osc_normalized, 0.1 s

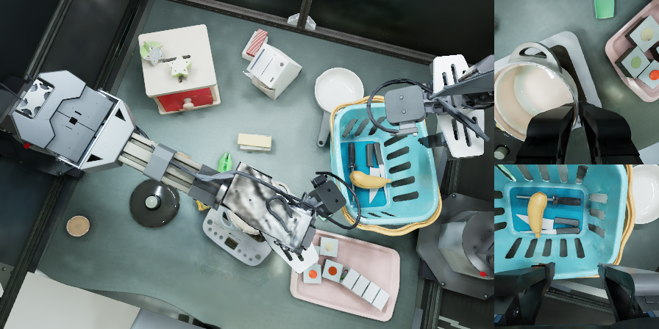R 156 -257 193, 8 4 -100, 93 35 9, 46. L -87 -53 93, 3 4 -100, -65 -76 -5, 1. Camera -119 -10 719, 22 6 -97, 27 -96 1

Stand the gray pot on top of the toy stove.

[0.000, 0.000, 0.000, 0.000, 0.000, 0.000, -0.47, 0.001, 0.000, -0.019, 0.000, 0.000, 0.000, 1.00]
